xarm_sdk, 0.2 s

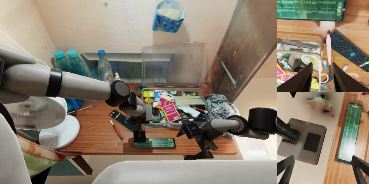R 275 -115 113, -15 62 -77, 97 25 1, 89. L 395 48 98, 22 -9 -97, 0 100 -9, 30. Base. Camera 65 61 619, 70 -1 -72, -1 -100 0
right.set_servo_cartesian([274.7, -115.1, 113.0, 179.5, -39.5, 104.7])
right.set_gripper_position(844)
left.set_servo_cartesian([395.1, 48.3, 97.6, -174.7, 12.5, -178.6])
left.set_gripper_position(285)
base.move(0.0, 0.0, 0.0)

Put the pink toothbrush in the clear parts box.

right.set_servo_cartesian([274.7, -115.0, 113.2, 179.6, -39.5, 104.6])
right.set_gripper_position(842)
left.set_servo_cartesian([386.7, 60.2, 82.9, -179.1, 18.1, -186.2])
left.set_gripper_position(293)
